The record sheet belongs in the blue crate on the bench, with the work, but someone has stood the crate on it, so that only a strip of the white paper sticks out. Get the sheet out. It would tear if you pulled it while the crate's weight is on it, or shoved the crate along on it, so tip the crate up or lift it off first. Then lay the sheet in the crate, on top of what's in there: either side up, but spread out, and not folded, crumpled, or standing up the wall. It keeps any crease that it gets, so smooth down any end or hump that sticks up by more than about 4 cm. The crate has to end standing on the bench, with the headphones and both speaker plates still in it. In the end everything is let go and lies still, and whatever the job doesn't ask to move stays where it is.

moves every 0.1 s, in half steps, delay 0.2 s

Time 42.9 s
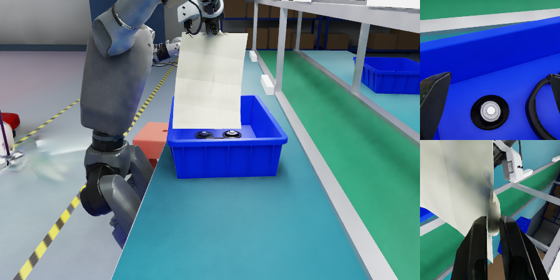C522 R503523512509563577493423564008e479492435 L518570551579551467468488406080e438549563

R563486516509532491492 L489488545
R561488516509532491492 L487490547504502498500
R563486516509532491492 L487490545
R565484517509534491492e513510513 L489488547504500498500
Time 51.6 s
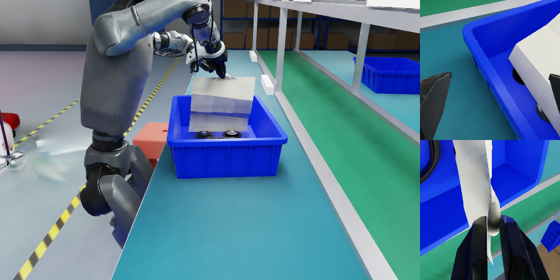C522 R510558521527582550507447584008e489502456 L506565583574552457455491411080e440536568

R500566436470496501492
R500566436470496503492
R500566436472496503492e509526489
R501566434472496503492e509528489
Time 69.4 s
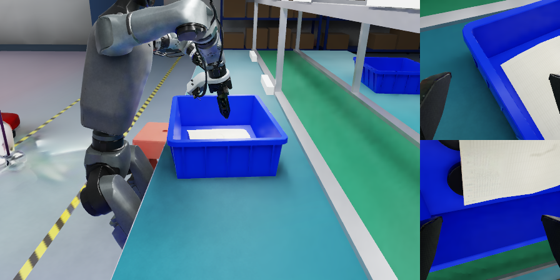C522 R511574492520594528494473596081e489509439 L506565583574552457455491411080e440536568

done
